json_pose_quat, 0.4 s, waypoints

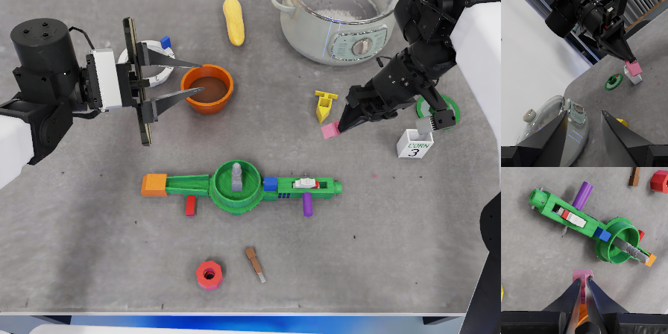R 365 -144 167, -14 50 -85, -48 72 50, 4. L 379 81 250, 27 -96 -11, -73 -12 -67, 28. Camera 4 -1 706, 46 0 -89, 3 -100 2
{"right": {"position": [0.365, -0.144, 0.167], "rotation": [0.002, -0.261, 0.926, 0.272], "gripper": 0.004}, "left": {"position": [0.379, 0.081, 0.250], "rotation": [0.183, 0.391, -0.636, 0.640], "gripper": 0.028}}

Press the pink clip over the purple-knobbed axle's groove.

{"right": {"position": [0.382, -0.047, 0.226], "rotation": [0.080, -0.325, 0.832, 0.443], "gripper": 0.000}, "left": {"position": [0.379, 0.081, 0.249], "gripper": 0.029}}
